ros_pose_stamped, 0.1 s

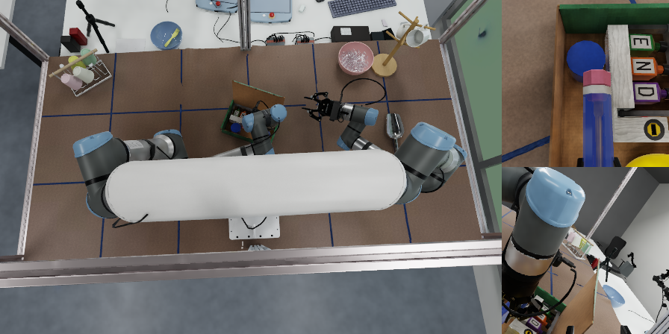R 471 -266 301, 38 90 -21, 82 -22 54, 46. L 422 -52 90, 10 24 -96, 92 -39 0, 30. Camera -148 13 1628, 24 0 -97, -5 -100 -1
right_pose: {position: {x: 0.4714, y: -0.2661, z: 0.3009}, orientation: {x: -0.498, y: -0.598, z: -0.600, w: 0.183}}
right_gripper: {position: 0.0460}
left_pose: {position: {x: 0.4222, y: -0.0516, z: 0.0902}, orientation: {x: -0.827, y: -0.546, z: -0.111, w: 0.075}}
left_gripper: {position: 0.0296}

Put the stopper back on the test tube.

right_pose: {position: {x: 0.4714, y: -0.2661, z: 0.3009}, orientation: {x: -0.498, y: -0.598, z: -0.601, w: 0.183}}
right_gripper: {position: 0.0463}
left_pose: {position: {x: 0.4197, y: -0.0507, z: 0.0719}, orientation: {x: -0.827, y: -0.546, z: -0.111, w: 0.075}}
left_gripper: {position: 0.0000}
